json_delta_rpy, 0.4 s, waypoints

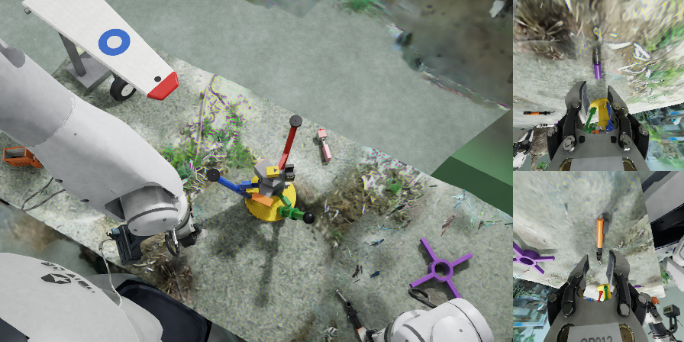R 287 -396 78, -3 7 -100, -81 59 7, 32. L 302 3 52, 10 -8 -99, 65 76 0, 33. Camera 176 -213 956, 30 17 -94, 48 -88 0

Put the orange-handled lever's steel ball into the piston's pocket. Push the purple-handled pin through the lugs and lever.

{"right": {"position": {"x": 0.0, "y": 4.7, "z": -22.1}, "rotation": {"roll": -0.4, "pitch": 1.2, "yaw": -0.2}, "grip": 0.26}, "left": {"position": {"x": 0.2, "y": -0.2, "z": 0.0}}}
